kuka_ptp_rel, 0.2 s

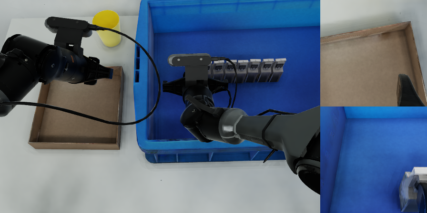R joints 53 116 -60 85 -41 -52, 390 -32 82, 84 1 -54, 1 -100 1, 0. L joints -19 83 -61 4 43 -11, 341 199 167, 47 -7 -88, -17 -98 -1, 27. Camera -19 -1 715, 45 7 -89, 3 -100 -6

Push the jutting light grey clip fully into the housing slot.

R: PTP_REL {A1 -0.05, A2 -0.02, A3 -0.03, A4 -0.02, A5 0.02, A6 -0.05}
L: GRIP(27.5)
